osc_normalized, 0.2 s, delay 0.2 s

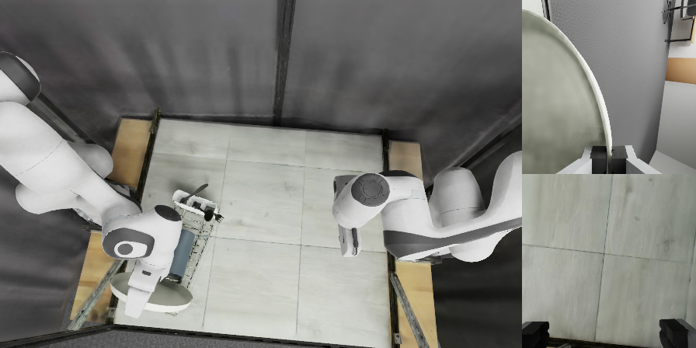R -48 -219 323, 0 -3 -100, 99 13 -1, 78. L -300 298 250, -75 26 -61, -63 0 78, 4. Camera -266 -5 1234, 34 2 -94, 9 -100 2

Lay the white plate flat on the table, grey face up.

[0.000, 0.000, 0.000, 0.000, 0.000, 0.000, -1.00, -0.028, -0.030, 0.120, 0.000, 0.000, 0.000, 1.00]
